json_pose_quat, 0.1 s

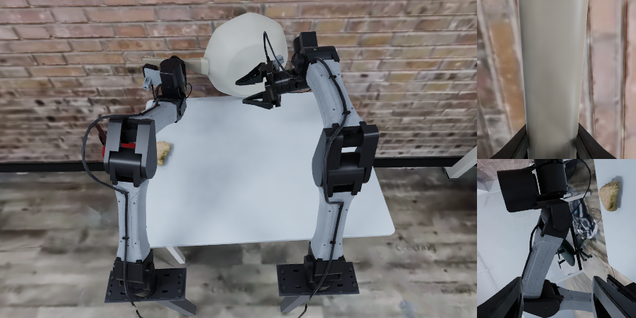R 419 -53 294, 7 95 -31, -24 -28 -93, 55. L 666 174 198, 98 14 -12, 14 -11 98, 31. Camera -138 -33 829, 54 0 -84, -3 -100 -2
{"right": {"position": [0.419, -0.053, 0.294], "rotation": [0.588, -0.799, 0.121, 0.043], "gripper": 0.055}, "left": {"position": [0.666, 0.174, 0.198], "rotation": [0.401, 0.524, 0.535, 0.527], "gripper": 0.031}}

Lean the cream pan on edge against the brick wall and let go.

{"right": {"position": [0.420, -0.052, 0.294]}, "left": {"position": [0.669, 0.146, 0.201], "rotation": [0.465, 0.546, 0.508, 0.478], "gripper": 0.000}}
